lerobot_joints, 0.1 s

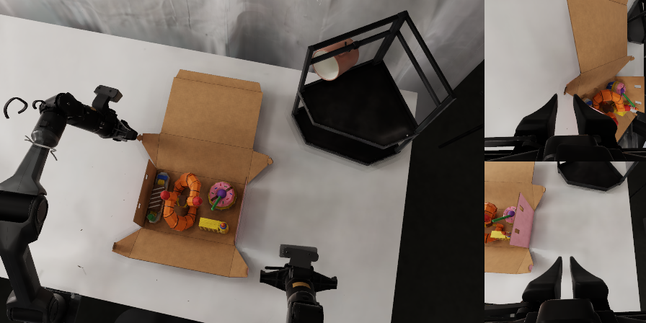R joints 7 51 -37 3 48 -5, 222 -270 163, 50 6 -87, 13 -99 1, 15. L joints 3 125 -100 -36 67 31, 469 217 88, 13 -50 -85, -25 -85 46, 30. Camera 122 -165 1272, 27 6 -96, 21 -98 0
{"right_j1.pos": 6.9, "right_j2.pos": 51.5, "right_j3.pos": -36.8, "right_j4.pos": 3.5, "right_j5.pos": 48.5, "right_j6.pos": -4.6, "right_grip.pos": 15, "left_j1.pos": 2.9, "left_j2.pos": 124.6, "left_j3.pos": -99.9, "left_j4.pos": -36.0, "left_j5.pos": 67.2, "left_j6.pos": 30.9, "left_grip.pos": 30}

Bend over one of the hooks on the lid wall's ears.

{"right_j1.pos": 6.8, "right_j2.pos": 51.4, "right_j3.pos": -36.7, "right_j4.pos": 3.5, "right_j5.pos": 48.5, "right_j6.pos": -4.6, "right_grip.pos": 16, "left_j1.pos": 2.4, "left_j2.pos": 124.9, "left_j3.pos": -99.4, "left_j4.pos": -36.3, "left_j5.pos": 66.3, "left_j6.pos": 30.9, "left_grip.pos": 31}
